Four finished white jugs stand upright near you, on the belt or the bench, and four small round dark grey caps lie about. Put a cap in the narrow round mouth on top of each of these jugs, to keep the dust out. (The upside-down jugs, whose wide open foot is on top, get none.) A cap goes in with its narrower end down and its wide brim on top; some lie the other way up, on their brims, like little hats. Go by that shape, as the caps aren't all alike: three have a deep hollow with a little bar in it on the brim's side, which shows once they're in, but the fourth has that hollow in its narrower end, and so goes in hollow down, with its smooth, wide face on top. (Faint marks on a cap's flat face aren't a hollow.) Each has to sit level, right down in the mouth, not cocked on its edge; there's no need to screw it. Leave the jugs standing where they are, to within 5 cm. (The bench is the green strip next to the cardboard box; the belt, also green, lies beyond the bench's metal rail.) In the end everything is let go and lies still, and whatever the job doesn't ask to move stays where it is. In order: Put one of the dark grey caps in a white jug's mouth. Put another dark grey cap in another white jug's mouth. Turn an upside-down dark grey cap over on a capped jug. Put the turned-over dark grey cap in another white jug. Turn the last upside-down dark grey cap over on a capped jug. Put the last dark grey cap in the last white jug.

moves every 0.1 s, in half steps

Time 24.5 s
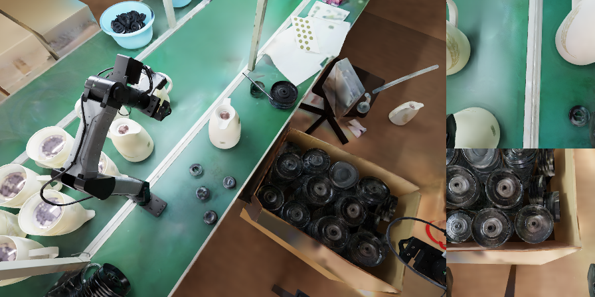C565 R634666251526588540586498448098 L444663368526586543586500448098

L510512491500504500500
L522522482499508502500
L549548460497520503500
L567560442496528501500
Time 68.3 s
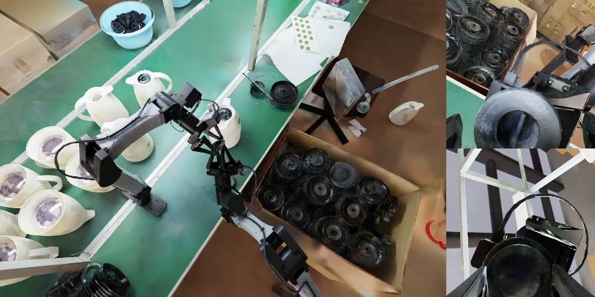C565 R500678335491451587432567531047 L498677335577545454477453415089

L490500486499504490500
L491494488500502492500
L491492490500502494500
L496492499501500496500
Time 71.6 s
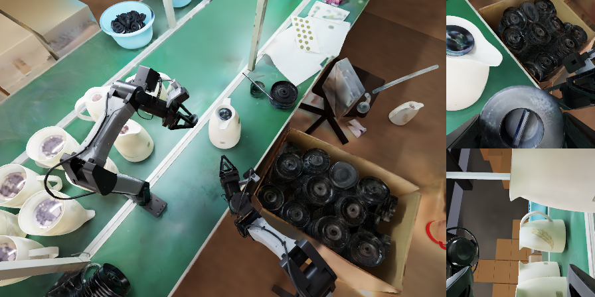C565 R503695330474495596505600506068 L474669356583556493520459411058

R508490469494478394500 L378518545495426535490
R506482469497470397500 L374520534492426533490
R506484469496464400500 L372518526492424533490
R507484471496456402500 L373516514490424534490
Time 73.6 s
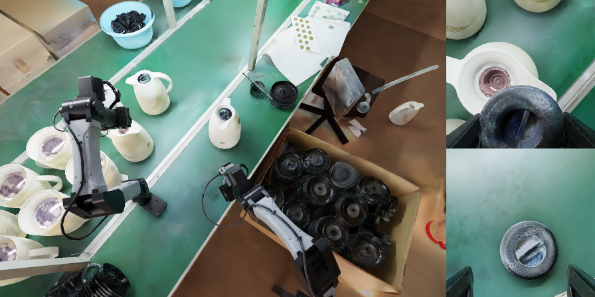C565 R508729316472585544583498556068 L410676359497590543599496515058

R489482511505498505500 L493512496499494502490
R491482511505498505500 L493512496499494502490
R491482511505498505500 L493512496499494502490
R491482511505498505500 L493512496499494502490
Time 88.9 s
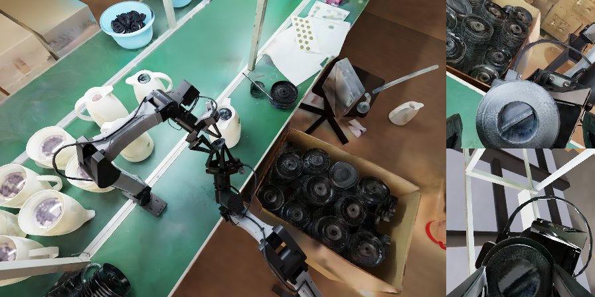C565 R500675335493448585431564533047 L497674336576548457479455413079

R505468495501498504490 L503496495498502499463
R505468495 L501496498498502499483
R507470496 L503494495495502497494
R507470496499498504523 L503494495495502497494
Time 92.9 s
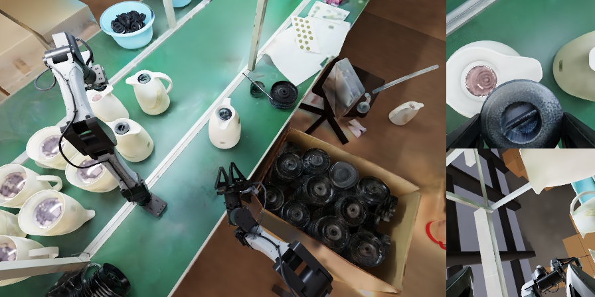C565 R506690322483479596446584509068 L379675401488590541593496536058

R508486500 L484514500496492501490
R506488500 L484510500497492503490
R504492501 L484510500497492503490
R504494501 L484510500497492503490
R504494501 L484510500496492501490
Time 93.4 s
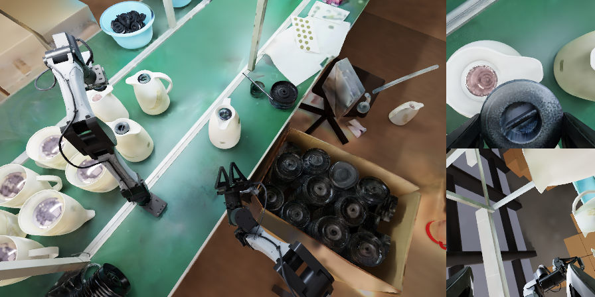C565 R506689322483478596446584510068 L378676401488590541593496536058

R504494501 L484510502496492501490
R504494501 L486508502498494501490
R504494501 L488504501
R504494501 L487502499
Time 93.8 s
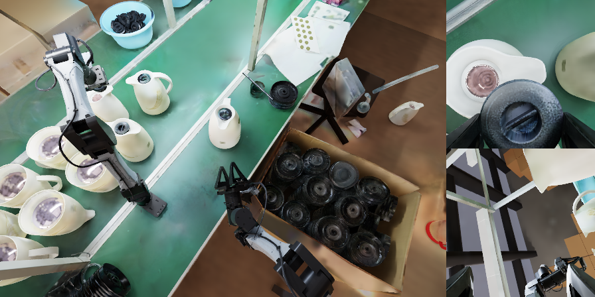C565 R507689322484478596446583510068 L378677402487591540593497537058

R502496501 L490502501
L490502501
L490502501
L490502501
L490502501
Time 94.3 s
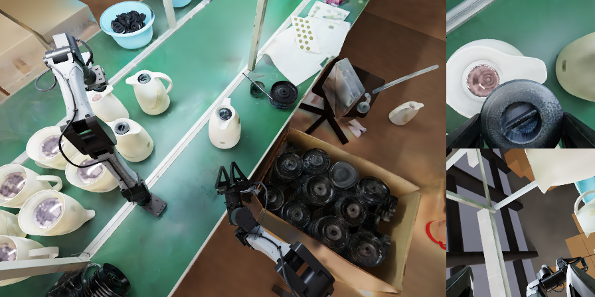C565 R507688322484478596445583510068 L378677402487591540593496538058

L492502500
L492502502
L496502501
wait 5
L490496492502496501490
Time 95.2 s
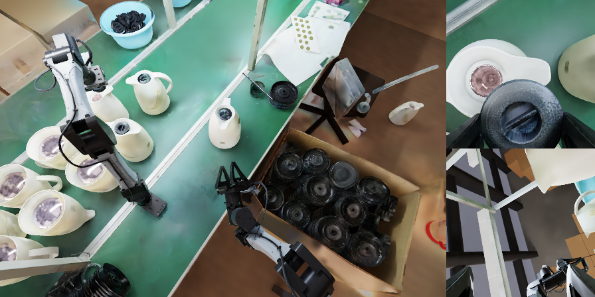C565 R507688322484478596445583510068 L377677402486591540592497539058

L483490482505494503490
L467502470503488503490
L458508460503484503490
L460520474503488503490
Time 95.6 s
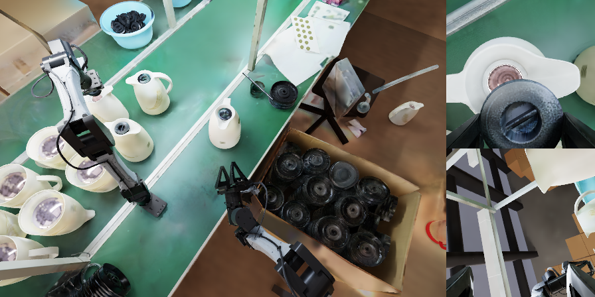C565 R507688322484478596445583510068 L370682399483591538589498545058

L468532490501492502490
L481536505
L488538516
L490538517
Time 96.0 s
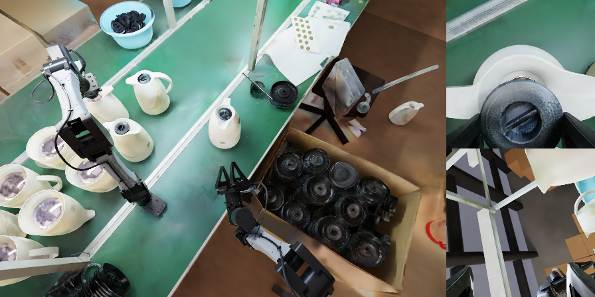C565 R507688322484478596445583510068 L365686401480590540588498548058

L493542514
L498530507
L499518504
L500510500
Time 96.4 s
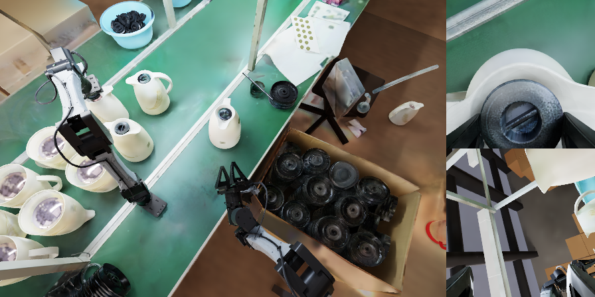C565 R507688322484478596445583510068 L364690403481590539588498548058

L502508499
L503508497
L503510495497500497490
L503510495
L503508497
L505508497
L505506497
L505506497
L505506497
L505506497
L505506497
L505506497
L505506497
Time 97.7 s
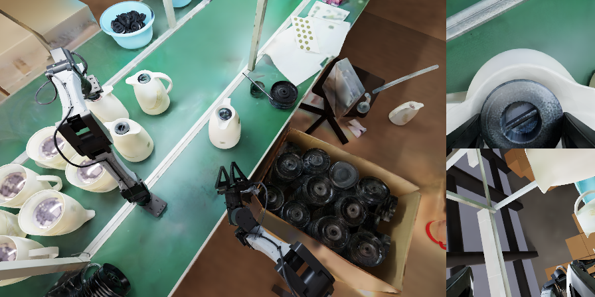C565 R507688322484478596445583510068 L364691403481590538588498548058

L503504497
L503504497
L503504497
L503502497
L503502497
L503502497
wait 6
L502500499500500500514
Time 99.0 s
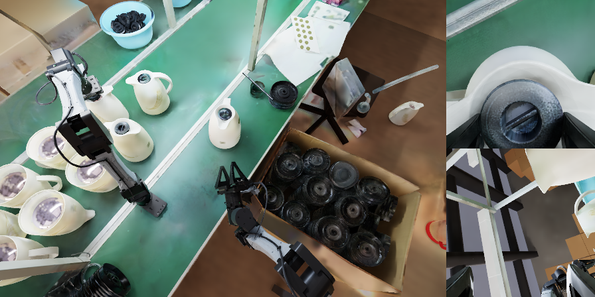C565 R507688322484478596445583510068 L364692402481591538588498548058

L500500500500500500508
L503480497505502503506
L506460492508502506500
L510430483515502510500
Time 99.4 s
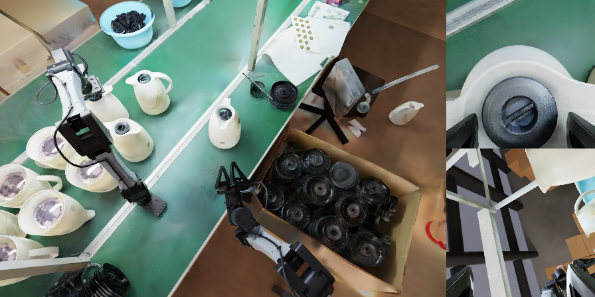C565 R507688322484478596445583510068 L365691402483591538588497548066

L513402478523500515500
L514374474530500519500
L512362476532500520500
L509404481523500515519
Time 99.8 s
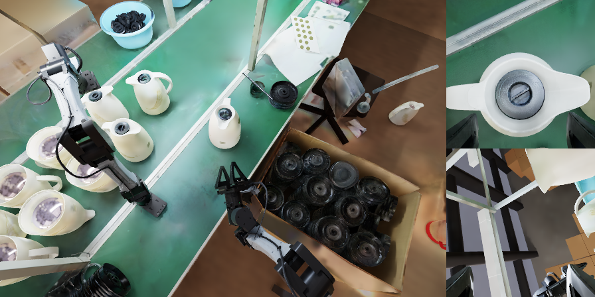C565 R507688322484478596445583510068 L367677399477584549588497547070

L505442486513500509519
L502464493508500506509
L500468494508500506500
L501468496508500506500
L501468496508500506500
L501468496508500506500
L501468496508500506500
L501468496508500506500
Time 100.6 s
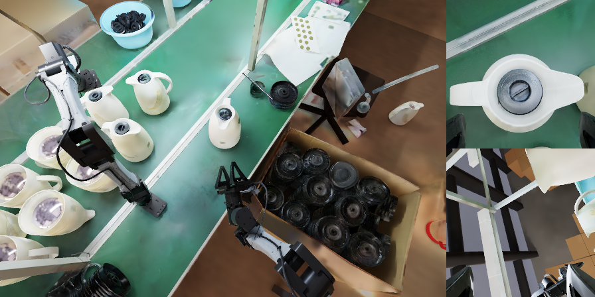C565 R507688322484478596445583510068 L367675398476583550588497547084

L501470496508500506500
L499476498505500505500
L498484501
L499492502
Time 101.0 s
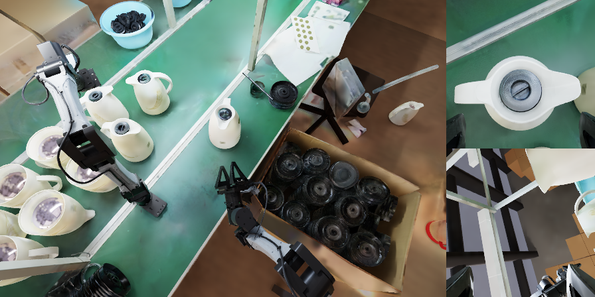C565 R507688322484478596445583510068 L367673397475582552588497548084

L499492502
L499492502
L499492502
L499492502
L499492502
L499492504
L499492504
L499496502
hold
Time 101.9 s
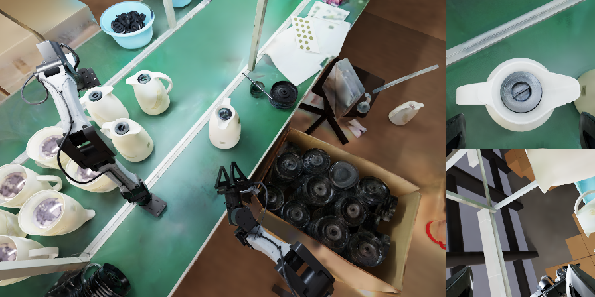C565 R507688322484478596445583510068 L367672397474581552588497548084

hold
hold
hold
hold
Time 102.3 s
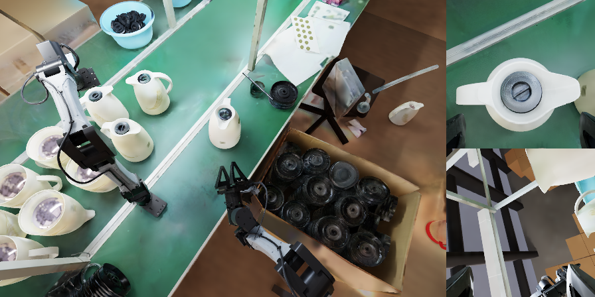C565 R507688322484478596445583510068 L367672397474581552588497548084

hold
hold
hold
hold
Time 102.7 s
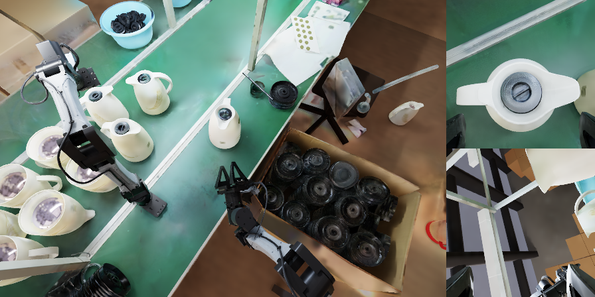C565 R507688322484478596445583510068 L367671397474581552588497548084

hold
hold
hold
hold
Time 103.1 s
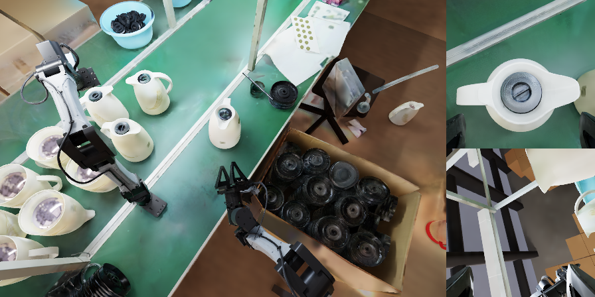C565 R507688322484478596445583510068 L367671397474581552588497548084

done
